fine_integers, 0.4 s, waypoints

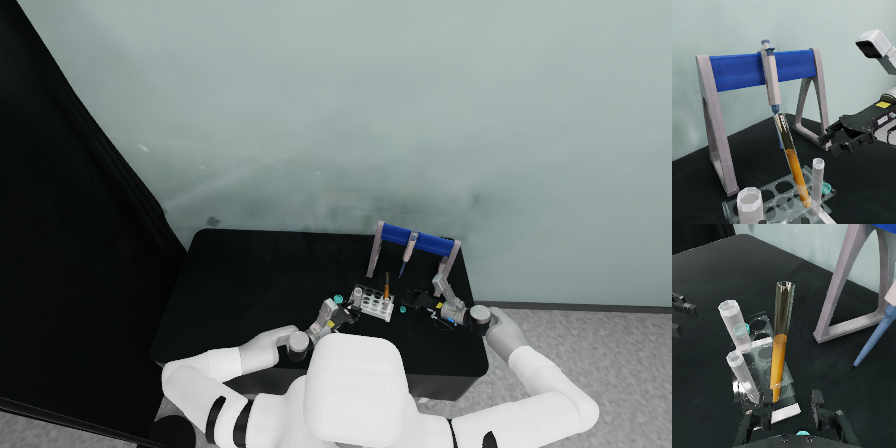R 475 -203 119, 45 80 -40, 84 -53 -12, 37. L 414 -12 131, 70 -67 -24, -69 -72 0, 33. Camera -94 24 1215, 63 4 -78, 9 -100 1
47547,-20322,11928,-19851,-9926,-11988,3724,41378,-1150,13064,20090,-8117,15780,3285

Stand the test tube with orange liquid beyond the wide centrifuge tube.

48162,-19124,16060,-20032,-9463,-11654,3782,41813,3643,14301,20193,-9187,14752,3328
